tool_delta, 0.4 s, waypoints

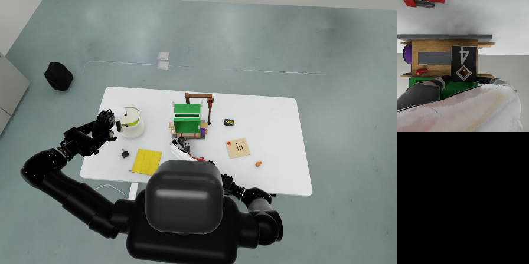R -97 1058 520, 3 35 94, -100 1 3, 36, tips -25 131 203, -32 183 214, -39 127 163, -60 130 156, -82 134 150. L -366 952 551, 12 99 -4, 4 3 100, 77, tips 27 98 188, 26 206 194, 37 127 148, 58 132 141, 79 136 135. Camera 1099, -1 88 47, 100 1 0

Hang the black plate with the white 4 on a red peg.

R496499510500499499485i500500500r500500500 L500500499501500500503t500502500i500498501
